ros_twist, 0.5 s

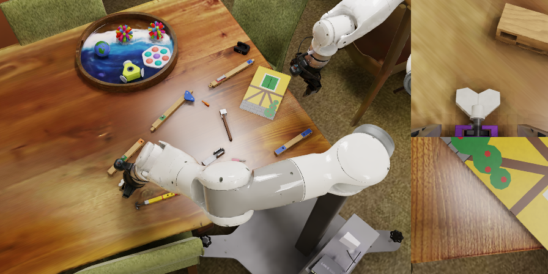R 334 -149 127, 17 4 -99, 91 -38 14, 81. L 524 510 27, 45 20 -87, 42 -91 1, 43. Camera -33 693 1204, 36 -36 -86, -71 -70 0

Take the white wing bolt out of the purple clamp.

right_twist: {linear: {x: 0.000, y: 0.000, z: 0.000}, angular: {x: 0.00, y: 0.00, z: 0.00}}
right_gripper: {position: 0.081}
left_twist: {linear: {x: 0.007, y: 0.004, z: -0.011}, angular: {x: 0.00, y: 0.00, z: 0.00}}
left_gripper: {position: 0.042}
